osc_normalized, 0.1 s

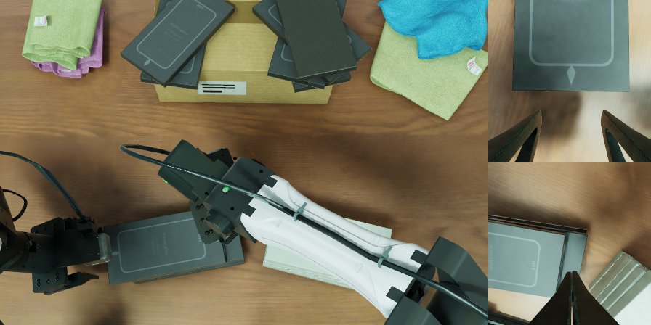R 237 41 110, 19 9 -98, 36 -93 -1, 0. L 175 269 53, 7 -46 -88, -98 -19 1, 59. Camera 32 11 904, 35 0 -94, 0 -100 0

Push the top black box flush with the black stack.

[0.000, 0.000, 0.000, 0.000, 0.000, 0.000, 1.00, 0.002, -0.025, -0.001, -0.003, 0.004, 0.011, -0.32]
